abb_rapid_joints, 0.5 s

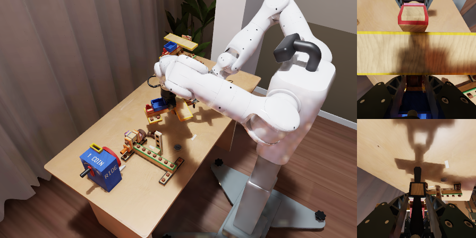R joints 30 -51 -59 -119 -85 -4 13, 428 -52 162, 46 50 -74, -83 54 -15, 30. L joints -22 -74 46 -80 -41 9 -49, 499 53 158, 12 -12 -98, -82 55 -17, 31. Camera -79 816 1036, 39 -58 -71, -83 -56 0
T_ROB_R: MoveAbsJ [30.2,-51.0,-59.5,-119.5,-84.6,-4.4,13.3], vmax, fine, tool0;
T_ROB_R: g_MoveTo 30.1;
T_ROB_L: MoveAbsJ [-22.1,-73.8,45.7,-79.6,-40.7,8.8,-48.5], vmax, fine, tool0;
T_ROB_L: g_MoveTo 31.4;

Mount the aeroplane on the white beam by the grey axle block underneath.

T_ROB_R: MoveAbsJ [30.5,-51.0,-59.4,-119.5,-84.3,-4.6,13.1], vmax, fine, tool0;
T_ROB_R: g_MoveTo 49.3;
T_ROB_L: MoveAbsJ [-22.1,-74.0,45.6,-79.8,-40.8,8.7,-48.5], vmax, fine, tool0;
T_ROB_L: g_MoveTo 0.0;
